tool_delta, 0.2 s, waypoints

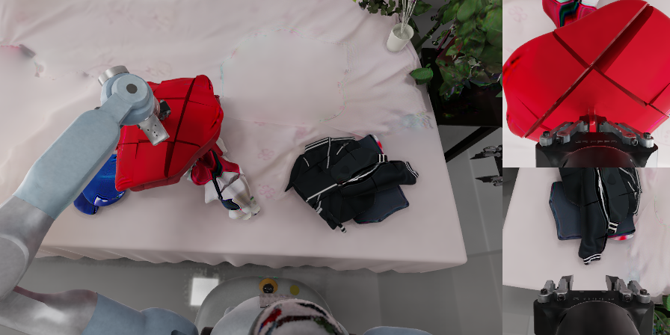R 578 787 294, -6 96 26, -23 -27 94, 49. L -253 812 447, -6 93 36, -85 14 -51, 10. Camera 1127, 0 94 35, 100 0 0

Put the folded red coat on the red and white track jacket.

R500500500500500500502 L510493512499502501490
